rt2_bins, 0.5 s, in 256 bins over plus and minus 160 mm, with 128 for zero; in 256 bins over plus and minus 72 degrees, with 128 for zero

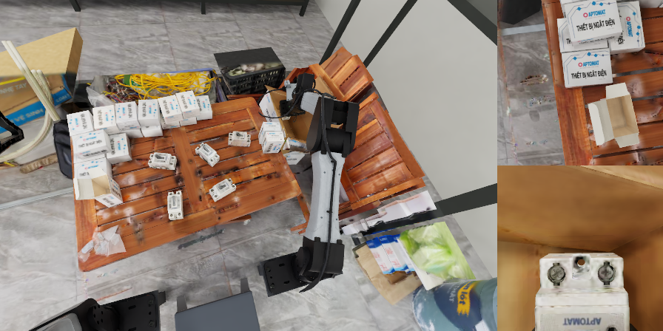R 605 -423 -109, 55 -11 -83, -5 -99 9, 30. L 276 277 306, 48 -1 -87, 0 -100 1, 98. Camera 47 -5 583, 40 -24 -88, -24 -96 15

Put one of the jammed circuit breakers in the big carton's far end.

0 128 127 128 128 128 128 135 128 128 128 128 128 128 0
